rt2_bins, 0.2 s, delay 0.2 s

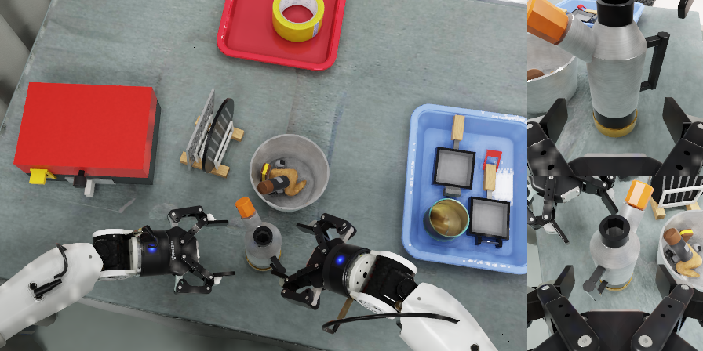R 320 -47 156, 20 70 -69, 96 -29 -1, 85. L 313 50 100, 32 -88 -35, -94 -34 0, 88. Camera 156 -42 1052, 30 6 -95, 21 -98 0

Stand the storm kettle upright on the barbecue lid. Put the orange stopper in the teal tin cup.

0 129 131 135 128 128 119 75 130 122 126 128 128 128 0
